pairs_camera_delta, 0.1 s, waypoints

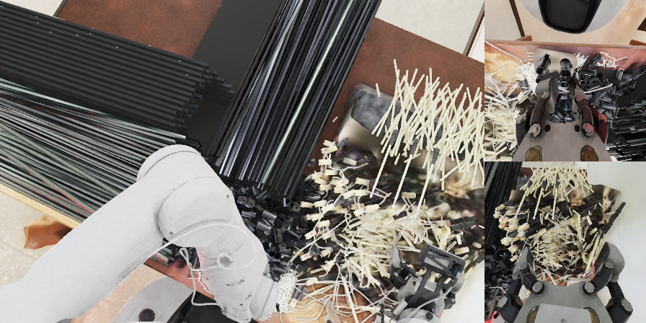R 358 192 950, 35 -58 73, 91 39 -13, 120. L 6 301 1115, -2 28 96, -92 -38 9, 16. Camera 1216, 0 -24 -97

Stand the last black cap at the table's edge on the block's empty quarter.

L: position x=-1 y=+1 z=+1 rotation rx=-0.4 ry=-0.3 rz=-0.4 grip=-11
